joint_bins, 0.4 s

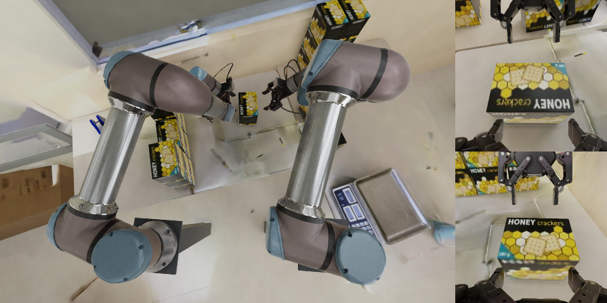R joints 78 -19 83 -140 -52 68, 672 -153 141, -2 64 -77, 100 4 0, 88. L joints 72 -16 83 -172 -118 -116, 666 4 137, 2 -52 -86, -100 -1 -2, 88. Camera 83 1 1175, 29 4 -96, -1 -100 -4

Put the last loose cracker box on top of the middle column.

129 138 121 122 129 132 255 128 139 119 127 128 128 255
